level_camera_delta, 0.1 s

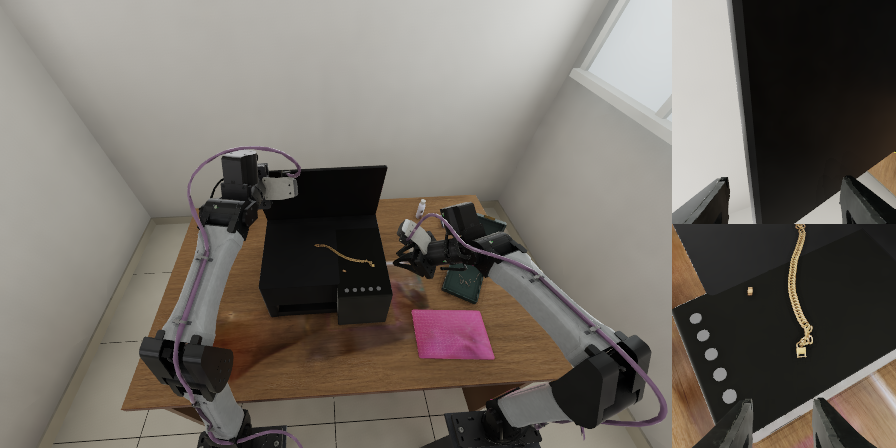R 157 618 433, -70 64 31, 42 2 91, 26. L -198 471 580, -6 39 92, 2 92 -39, 49. Camera 898, -1 74 67, 100 1 0

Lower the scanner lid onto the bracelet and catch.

R506485493505495508501 L500500500500500500499
